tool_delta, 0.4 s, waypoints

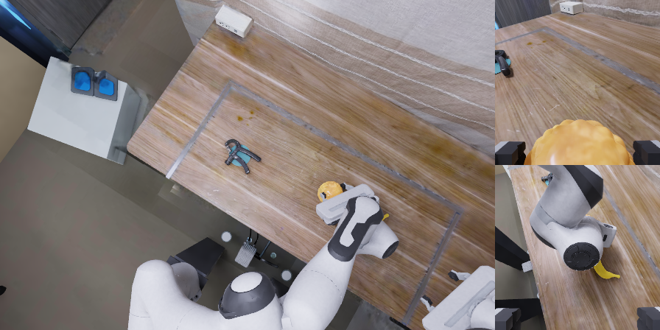R 453 755 -178, -24 93 29, 78 1 62, 78. L 301 1083 78, -37 66 65, 91 11 40, 72. Camera 1181, -1 99 16, 100 1 0

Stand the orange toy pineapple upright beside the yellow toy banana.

R500500500500500500499 L495502504498500498483
